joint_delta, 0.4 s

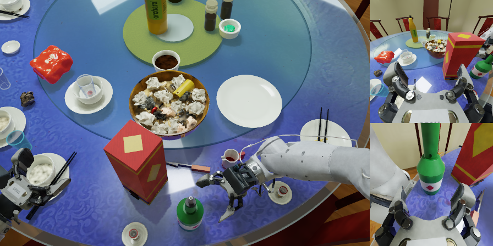R joints -158 68 110 -86 -36 -40 -68, 354 -23 93, -33 93 -18, 94 34 0, 111. L joints -3 4 19 -103 13 -35 19, 470 334 264, 71 -70 0, -70 -71 0, 125. Camera 137 77 900, 51 -9 -85, -18 -98 0

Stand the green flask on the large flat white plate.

R500500500500500500500499 L494493494530495476493501
